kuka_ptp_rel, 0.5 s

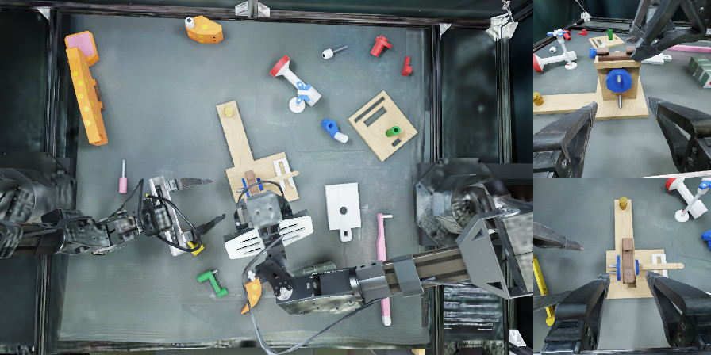R joints 18 19 5 -47 73 109, 7 -13 133, 67 22 -71, 31 -95 0, 43. L joints -18 11 60 -42 -62 12, 5 70 93, 30 -92 -26, -95 -31 1, 63. Camera 10 10 846, 5 -6 -100, 1 -100 6

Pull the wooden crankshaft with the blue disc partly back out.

R: GRIP(42.2)
L: PTP_REL {A1 3.51, A2 2.85, A3 -2.60, A4 3.95, A5 0.48, A6 -1.19}
